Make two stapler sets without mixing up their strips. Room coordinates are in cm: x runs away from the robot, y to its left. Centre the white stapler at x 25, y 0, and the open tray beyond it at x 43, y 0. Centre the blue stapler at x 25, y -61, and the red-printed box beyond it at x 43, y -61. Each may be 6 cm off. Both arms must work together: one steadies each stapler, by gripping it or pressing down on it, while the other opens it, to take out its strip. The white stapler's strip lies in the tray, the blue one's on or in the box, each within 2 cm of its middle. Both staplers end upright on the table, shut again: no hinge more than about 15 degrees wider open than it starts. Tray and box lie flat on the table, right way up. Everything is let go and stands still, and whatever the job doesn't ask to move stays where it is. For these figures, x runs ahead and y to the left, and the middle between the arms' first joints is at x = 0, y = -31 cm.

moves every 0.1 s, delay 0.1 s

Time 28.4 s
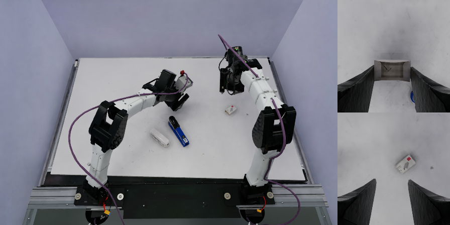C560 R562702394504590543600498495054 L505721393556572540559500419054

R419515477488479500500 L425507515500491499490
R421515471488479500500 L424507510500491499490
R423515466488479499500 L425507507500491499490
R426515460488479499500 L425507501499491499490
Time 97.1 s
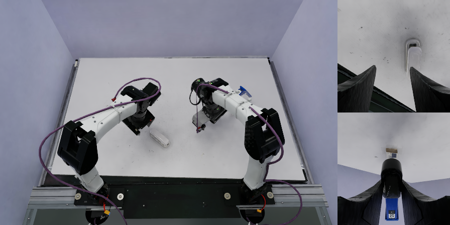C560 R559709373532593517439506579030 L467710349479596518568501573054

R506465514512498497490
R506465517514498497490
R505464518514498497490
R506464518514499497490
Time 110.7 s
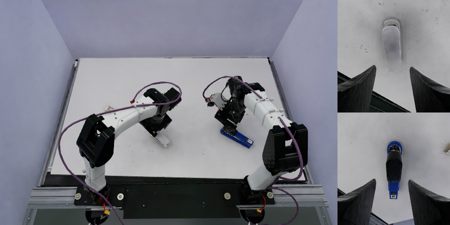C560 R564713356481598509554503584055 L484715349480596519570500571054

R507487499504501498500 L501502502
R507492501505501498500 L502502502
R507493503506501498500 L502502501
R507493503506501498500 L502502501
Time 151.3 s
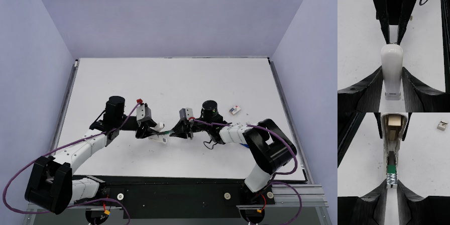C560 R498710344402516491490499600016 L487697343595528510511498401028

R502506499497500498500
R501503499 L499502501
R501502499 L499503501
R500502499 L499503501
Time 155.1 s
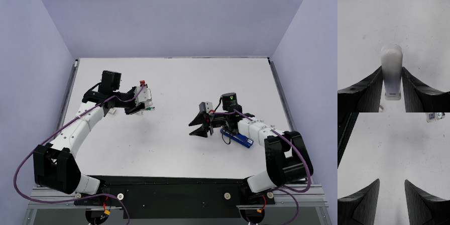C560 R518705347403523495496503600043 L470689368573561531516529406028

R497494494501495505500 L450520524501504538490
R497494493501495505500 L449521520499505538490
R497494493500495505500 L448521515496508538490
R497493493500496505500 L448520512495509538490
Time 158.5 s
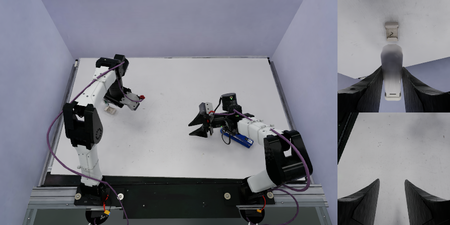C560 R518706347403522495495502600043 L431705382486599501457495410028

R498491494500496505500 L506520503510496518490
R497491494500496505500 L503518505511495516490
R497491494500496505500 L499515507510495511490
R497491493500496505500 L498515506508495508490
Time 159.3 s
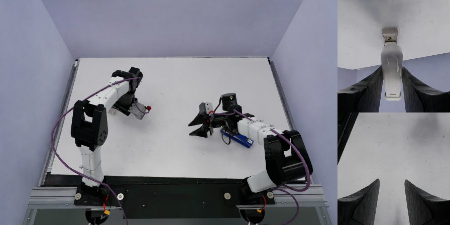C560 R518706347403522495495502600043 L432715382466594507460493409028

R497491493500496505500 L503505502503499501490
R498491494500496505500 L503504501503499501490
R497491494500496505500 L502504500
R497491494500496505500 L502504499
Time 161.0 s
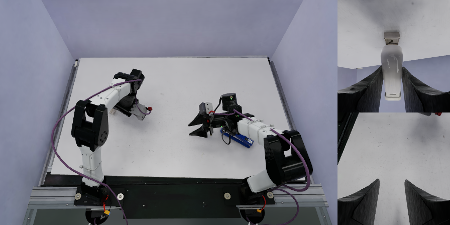C560 R518706347403522495495502600043 L433716382465593509461495408028

R497491494500496505500
R498491494500496505500
R498491494500496505500
R497491494500496505500
R497491493500496505500
R497491493500496505500
R497491494500496505500
R498491494500496505500
R498491494500496505500
R497491494500496505500
R497491493500496505500
R497491493500496505500
R498491494500496505500
R497491494500496505500
R497491494500496505500
R497491493500496505500
R498491494500496505500
R498491494500496505500
R497491494500496505500
R497491493500496505500
R497491493500496505500
R498491494500496505500
R497491494500496505500
R497491494500496505500
R497491493500496505500
R498491494500496505500
R498491494500496505500
R497491494500496505500
R497491493500496505500
R497491493500496505500
R497491494500496505500
R498491494500496505500
R498491494500496505500
R497491494500496505500
R497491493500496505500
R497491493500496505500
R498491494500496505500
R498491494500496505500
R497491494500496505500
R497491493500496505500
R497491493500496505500
R498491494500496505500
R497491494500496505500
R497491494500496505500
R497491493500496505500
R498491494500496505500
R497491494500496505500
R497491494500496505500
R497491493500496505500
R497491494500496505500
R498491494500496505500
R498491494500496505500
R497491494500496505500
R497491493500496505500
R497491493500496505500
R497491494500496505500
R498491494500496505500
R497491494500496505500
R497491494500496505500
R497491493500496505500
R498491494500496505500
R498491494500496505500 L499504502
R497491494500496505500 L499508503501501500490
R497491493500496505500 L500511503
R497491493500496505500 L501514503
R498491494500496505500 L504512503
R498491494500496505500 L506511503
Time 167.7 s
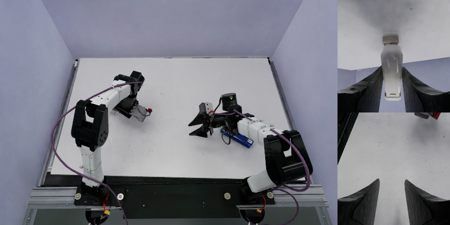C560 R518706347403522495495502600043 L432719382465593510461495408028

R497491494500496505500 L509510500502501499490
R497491493500496505500 L514511497
R497491493500496505500 L519511495
R498491494500496505500 L522512494500500496490
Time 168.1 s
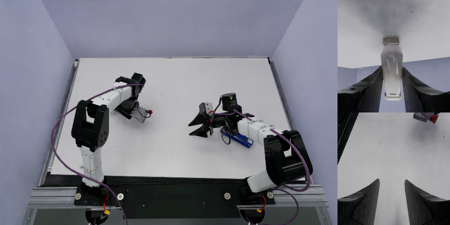C560 R518706347403522495495502600043 L433720381463592512460496408028

R498491494500496505500 L523512493500499496490
R497491494500496505500 L521513492500499496490
R497491493500496505500 L516511494499499496490
R497491493500496505500 L511510496499499497490
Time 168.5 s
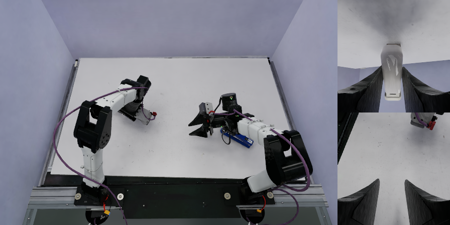C560 R518706347403522495495502600043 L438721380463592514460497409028

R498491494500496505500 L507508498499499497490
R497491494500496505500 L506508498498499497490
R497491494500496505500 L506508498498499497490
R497491493500496505500 L506508498498499497490
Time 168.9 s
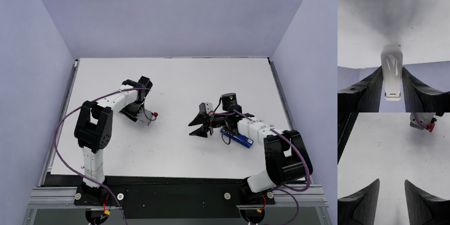C560 R518706347403522495495502600043 L439721380464592514460498408028

R498491494500496505500 L506508498498499497490
R498491494500496505500 L506508498498499497490
R497491494500496505500 L506508498498500497490
R497491493500496505500 L506508498498500497490
R497491493500496505500 L506508498498500497490
R497491494500496505500 L506508498498500497490
R497491494500496505500 L506508498498500497490
R497491494500496505500 L506508498498500497490
R498491494500496505500 L506508498498500497490
R497491494500496505500 L505507498498500498490
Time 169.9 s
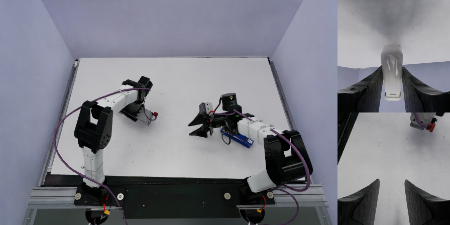C560 R518706347403522495495502600043 L439721380464592514461499408028

R498492494500496505500 L504507498
R498493495500497504500 L503507499
R498493495500497504500 L502506499
R498494495500497503500 L502506499
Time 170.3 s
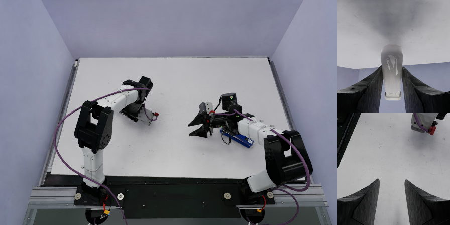C560 R518705347402521494494501600043 L440722379464592514461499408028

R499494495500497503500 L502506499
R499494495499497503500 L502506499
R499494495499497503500 L502506499
R498494495499497503500 L502506500
R498494495500497503500 L502506500
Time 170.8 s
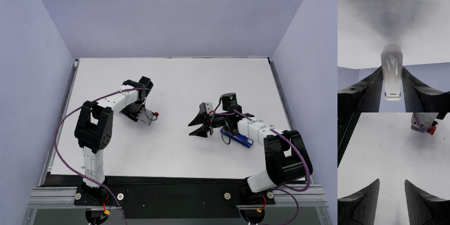C560 R518705347402521494494501600043 L440722379464592514461499408028

R498494495500497503500 L502506500
R498494495500497503500 L502506500
R498494495500497503500 L502506500
R498494495500497503500 L499500501
R499494496500498503500 L496493503497501500490
R499495497500498503500 L491488505496501500490
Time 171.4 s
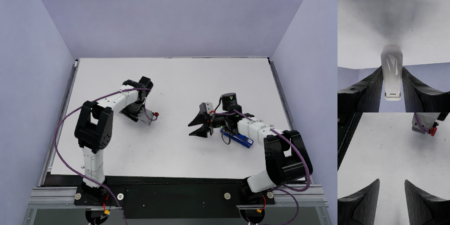C560 R518705347402520493493502600043 L440722379465593514461499408028

R499496498 L486484508496501500490
R500497499 L479477510497501502490
L473472510498500503490
L473466508498501502490
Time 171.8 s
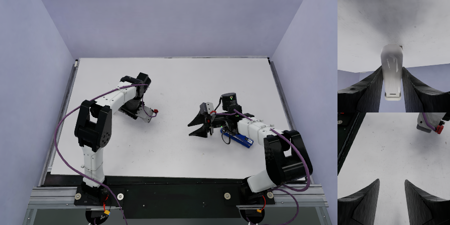C560 R518704346402518491491501600043 L439719381469594511461498408028

L474463506497501499490
L476462504496502496490
L477461503497502493490
L482470500497502496490
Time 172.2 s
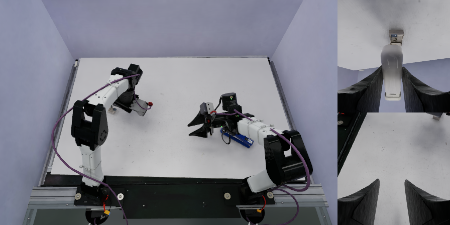C560 R518704346402518491491501600043 L434712385474596509462498408028

L487478496498502499490
L492484495
L493485496
L493485498501502503490
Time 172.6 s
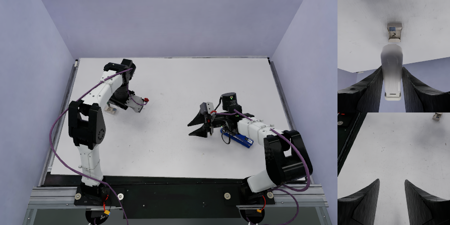C560 R518704346402518491491501600043 L431710385479598506462497408028

L493484499502501503490
L492484499502501503490
L492484499502501503490
L492484499502501503490
L492484499502501503490
L492484499502501504490
L492484499502501504490
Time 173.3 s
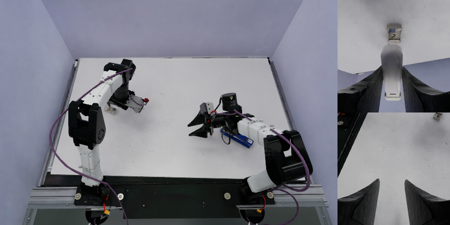C560 R518704346402518491491501600043 L432710384479598505461497408028

L492484499502501504490
L492484499502501504490
L491484500502501504490
L492484500502501503490
L492484501503501503490
L493484502503501503490
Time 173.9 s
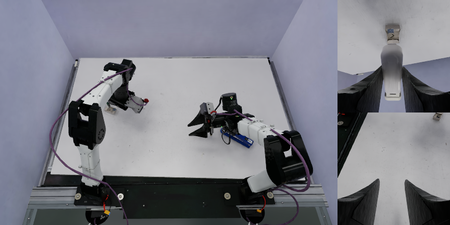C560 R518704346402518491491501600043 L432710384479598504461496408028

L493484502503500503490
L490477497506496498490
L487470492509492492490
L484462484513488485490
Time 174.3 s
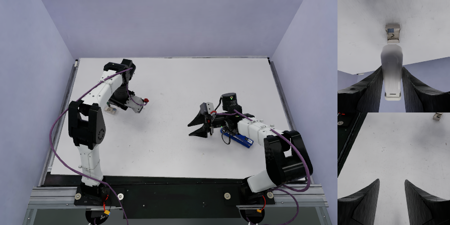C560 R518704346402518491491501600043 L432709384480598504461496408028

L482455477516484479490
L486454475518482476490
L491458476518482474490
L497466477517483472490
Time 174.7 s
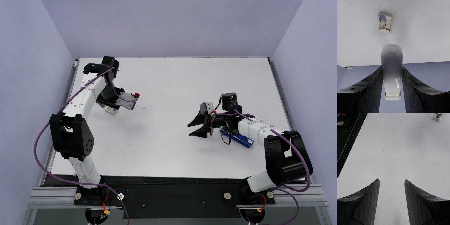C560 R518704346402518491491501600043 L426698376496599514475512404028

L500472478516484471490
L503476478515484469490
L506478480515484469490
L509483482514485467490
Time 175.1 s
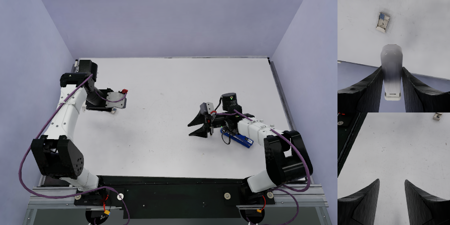C560 R518704346402518491491501600043 L424691366518595527497528404028

L511486483513486467490
L513492486511487465490
L515496488510488465490
L516500491508489464490
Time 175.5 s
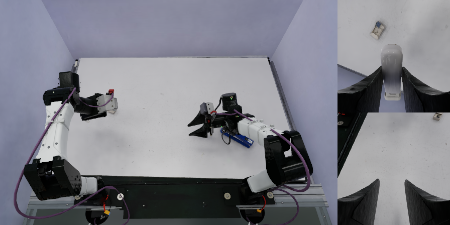C560 R518704346402518491491501600043 L424690357539584538522532408028

L517502493506489464490
L516503495505490463490
L516503495504490463490
L515502495504491463490
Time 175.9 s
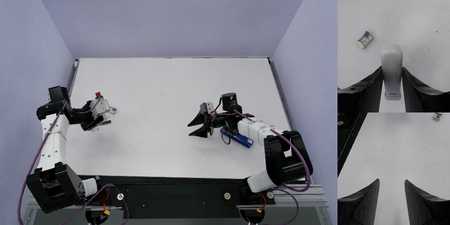C560 R518704346402518491491501600043 L427695352557569544543521412028

L515500495504491464490
L513502496505492468490
L512505498506494472490
L509509501507496480490
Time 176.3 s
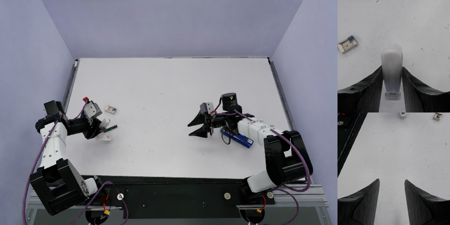C560 R518704346402518491491501600043 L429701348570551550557502418028

L507512504507498487490
L505518502500500498490
L502522500494500506490
L498519502490500513490
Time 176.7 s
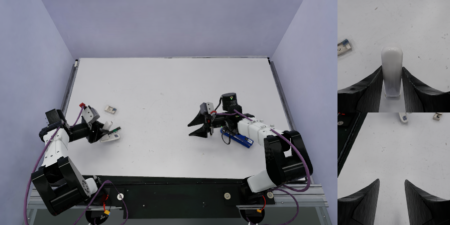C560 R518704346402518491491501600043 L431706348574542553559498419028

L496520502488499518490
L493521502486498521490
L490519503485497523490
L487519505486496524490
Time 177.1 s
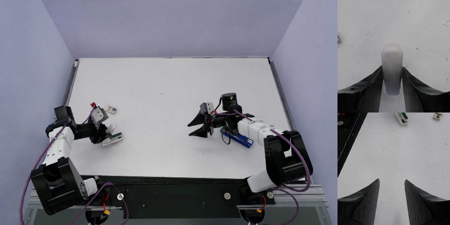C560 R518704346402518491491501600043 L432711346568558545557497418028

L486520504485496524490
L485521502485495524490
L485521502485495525490
L484521501485495525490
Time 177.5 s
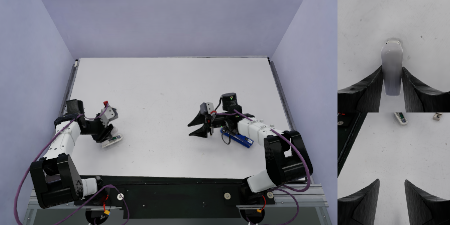C560 R518704346402518491491501600043 L432718346555577534556496417028

L484521500485495525490
L484518500487495522490
L484514500490495519490
L485510501492495517490
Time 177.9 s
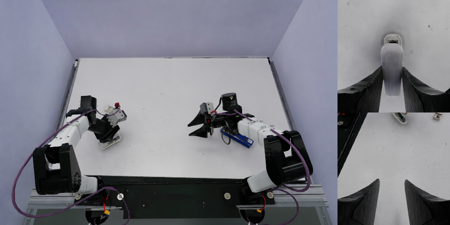C560 R518704346402518491491501600043 L431725345538590521556495418028

L487508502493496516490
L489508502493497515490
L489509502493497514490
L489510501494497514490
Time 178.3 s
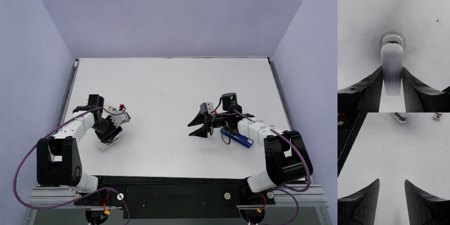C560 R518704346402518491491501600043 L429728345526596513557495418028

L488512500493497515490
L488510500495497512490
L489508500497497509490
L489507500498497507490
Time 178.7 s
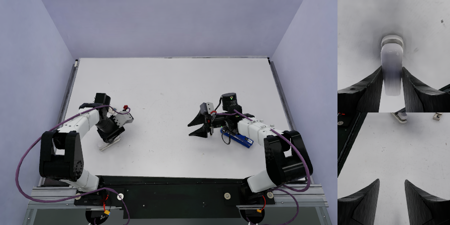C560 R518704346402518491491501600043 L429729345518598508558496418028

L490506500499498505490
L491506501499498505490
L491506500499498505490
L491506500499498505490
L491506500499498505490
L491506501499498505490
L491506500499498505490
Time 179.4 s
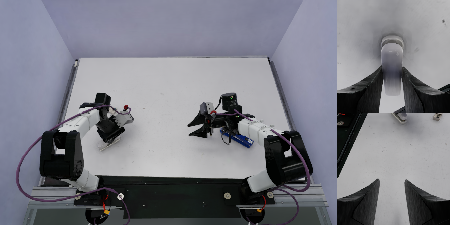C560 R518704346402518491491501600043 L429729345517598507558496419028

L492506500499498504490
L493505500499499503490
L494505500499499503490
L494505500499499503490
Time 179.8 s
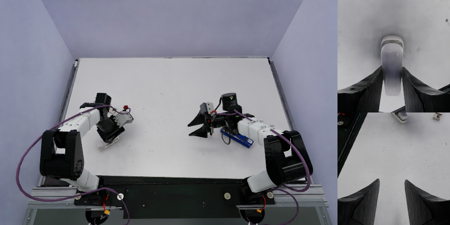C560 R518704346402518491491501600043 L428729345515599507559497419028

L494505500499499503490
L494505500499499503490
L494505500500499503490
L494505500
L495504500
L496504500
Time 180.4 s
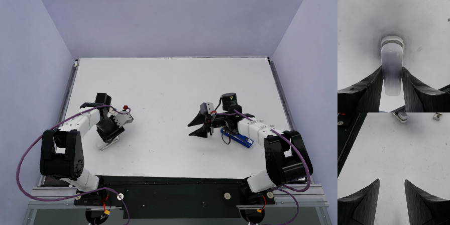C560 R518704346402518491491501600043 L428730345514599507559497419028

L496504500
L496504500
L496504500
L496504500
L496504500
L497504500
L497504499
L498504499
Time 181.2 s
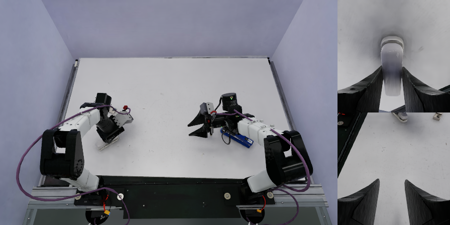C560 R518704346402518491491501600043 L427730345513599507559498419028

L498504499
L498504499
L498503499
L498503499
L498503499
L498503499
L498503499
L498503499
L498503499500500500527
L498503499500500500527
L498503500500500500525
hold
L502496503
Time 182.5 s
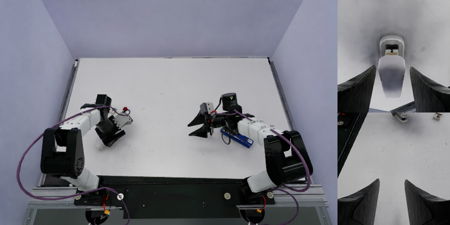C560 R518704346402518491491501600043 L426732344511599505560498420054

L502495502
L502495502
L502485501
L502475501
L502459501
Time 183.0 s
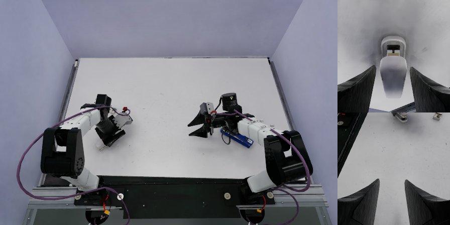C560 R518704346402518491491501600043 L426732345511599506560498420054

L502444503
L502433504503500498500
L502430501503499498500
L502447512504494496505
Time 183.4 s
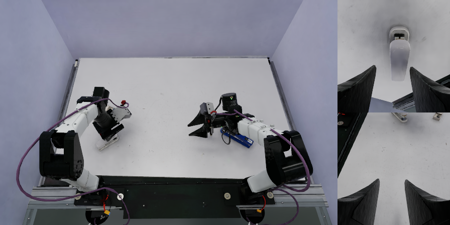C560 R518704346402518491491501600043 L426720348511599508560500420054

L502464524506488493505
L501486542510481490511
L502501559513476486508
L503509573518474483512
